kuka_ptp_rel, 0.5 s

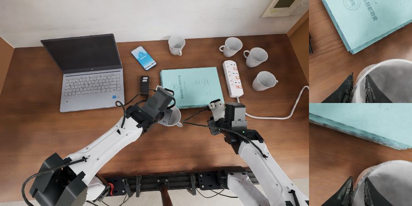R joints -2 63 25 -22 -3 -19, 255 -249 57, 51 3 -86, 27 -95 13, 13. L joints -44 93 62 -30 -2 -17, 286 -22 118, 38 -34 -86, -48 -87 13, 15. Camera 66 25 789, 36 -2 -93, -6 -100 -1

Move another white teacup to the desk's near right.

R: PTP_REL {A1 0.13, A2 0.00, A3 -0.01, A4 0.02, A5 0.12, A6 0.18}
R: GRIP(0.1)
L: PTP_REL {A1 0.07, A2 2.54, A3 -4.90, A4 7.36, A5 0.11, A6 -0.15}
L: GRIP(0.0)
